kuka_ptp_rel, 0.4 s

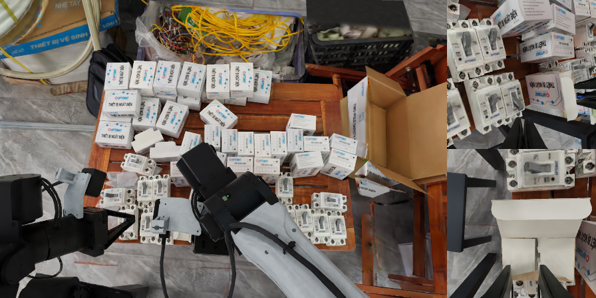R joints 46 89 61 -53 -16 -50, 170 14 93, -10 29 -95, 99 13 -6, 21. L joints 11 37 28 -56 40 -4, 163 150 121, 44 -57 -70, -7 -79 61, 3. Camera 103 -36 703, 36 6 -93, 17 -99 0

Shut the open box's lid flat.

R: PTP_REL {A1 -6.15, A2 -6.50, A3 -0.06, A4 -7.37, A5 2.78, A6 4.41}
R: GRIP(19.7)
L: PTP_REL {A1 -4.71, A2 2.15, A3 -0.08, A4 2.33, A5 -2.05, A6 -5.82}
L: GRIP(2.5)
